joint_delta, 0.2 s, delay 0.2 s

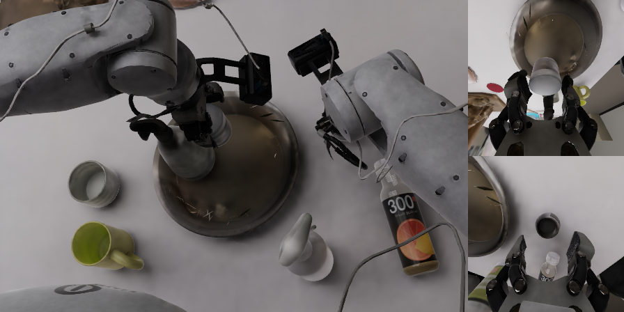R joints -46 -46 37 -100 -38 14 71, 443 -184 85, 30 18 -94, 50 -86 0, 83. L joints -4 -74 11 -84 7 -14 -75, 402 29 163, 0 0 -100, -99 -14 0, 62. Camera 130 -225 859, 29 27 -92, 8 -96 -26

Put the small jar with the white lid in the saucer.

R517511475500517509488501 L506478546466528501546483
